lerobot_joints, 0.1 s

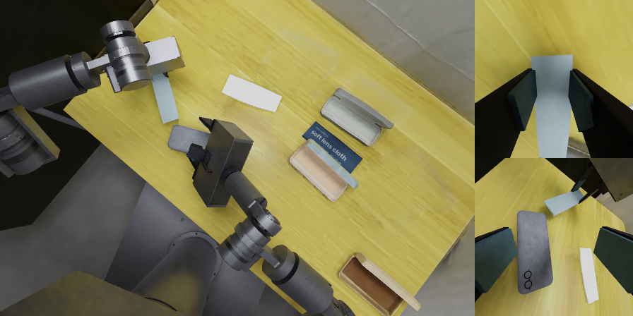R joints 120 -107 27 81 14 -63 152, 366 69 118, 35 63 -70, 90 -2 43, 82. L joints 32 94 -27 -53 -40 91 -87, 485 242 58, 11 8 -99, 61 -79 0, 33. Camera 304 -44 812, 8 3 -100, 37 -93 0
{"right_j1.pos": 120.3, "right_j2.pos": -106.8, "right_j3.pos": 26.7, "right_j4.pos": 80.8, "right_j5.pos": 14.2, "right_j6.pos": -62.7, "right_j7.pos": 152.3, "right_grip.pos": 100, "left_j1.pos": 32.2, "left_j2.pos": 94.3, "left_j3.pos": -26.8, "left_j4.pos": -53.0, "left_j5.pos": -39.7, "left_j6.pos": 90.6, "left_j7.pos": -87.1, "left_grip.pos": 40}

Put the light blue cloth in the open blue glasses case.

{"right_j1.pos": 127.6, "right_j2.pos": -106.5, "right_j3.pos": 27.0, "right_j4.pos": 75.8, "right_j5.pos": 24.7, "right_j6.pos": -67.1, "right_j7.pos": 152.2, "right_grip.pos": 100, "left_j1.pos": 32.2, "left_j2.pos": 94.3, "left_j3.pos": -26.8, "left_j4.pos": -53.0, "left_j5.pos": -39.7, "left_j6.pos": 90.6, "left_j7.pos": -87.1, "left_grip.pos": 34}
